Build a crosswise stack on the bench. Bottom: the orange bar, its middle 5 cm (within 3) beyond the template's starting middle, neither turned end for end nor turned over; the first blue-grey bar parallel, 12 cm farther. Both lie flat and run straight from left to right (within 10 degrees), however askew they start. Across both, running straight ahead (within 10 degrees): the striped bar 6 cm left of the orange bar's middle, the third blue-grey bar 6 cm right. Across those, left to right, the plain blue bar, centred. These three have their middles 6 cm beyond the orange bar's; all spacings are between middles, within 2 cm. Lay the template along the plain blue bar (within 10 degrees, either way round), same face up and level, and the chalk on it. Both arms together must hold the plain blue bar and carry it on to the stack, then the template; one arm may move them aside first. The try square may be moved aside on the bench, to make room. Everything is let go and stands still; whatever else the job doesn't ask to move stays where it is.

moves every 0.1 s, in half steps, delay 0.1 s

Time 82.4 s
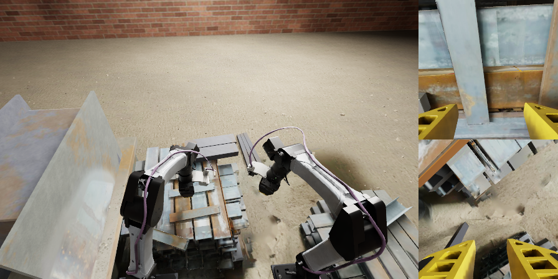C545 R554676353481598509548501588029 L473699363499600499512499401058

L456490427505524497500
L457488431507524497500
L460486438509526496506
L460488440509526496506
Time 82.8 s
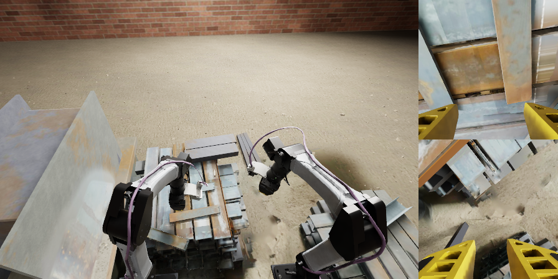C545 R554676353481598509548501588029 L466698349499600496501496400060

L461492436509526496500
L459492434507526497500
L459492432507526497500
L459494432507526497500
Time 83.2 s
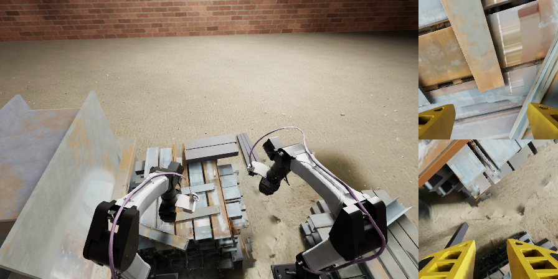C545 R554676353481598509548501588029 L460698337499600497490497401064

L463498436505524497500
L467498443505522497500
L472500452502520498500
L478500455500518498500
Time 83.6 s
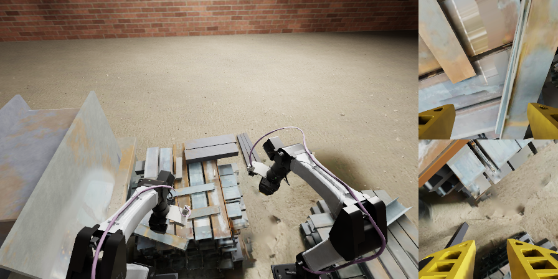C545 R554676353481598509548501588029 L453697326500600500480500402064

L481500460500516500500
L484500467500512500500
L487500469498510500500
L487502473498508500500
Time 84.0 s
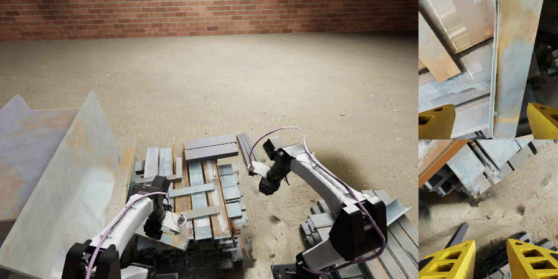C545 R554676353481598509548501588029 L452697323500600501475501403064

L487502471498508500500
L487502471498506500500
L487500471498506498500
L490502476
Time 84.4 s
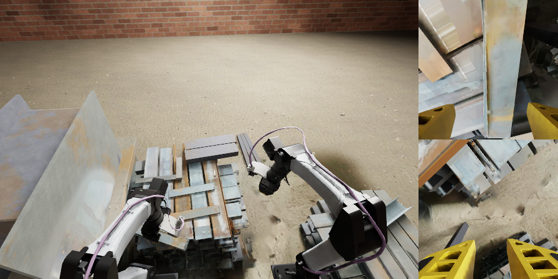C545 R554676353481598509548501588029 L450697320500600501472501404064

L493502481
L497502485
L496502487
L496502487
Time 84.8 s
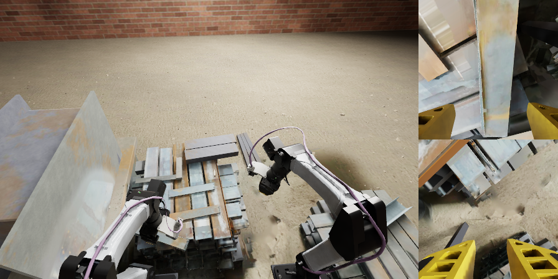C545 R554676353481598509548501588029 L449697319500600501471501404064

L498502487
L500502488
L501502492
L503500496
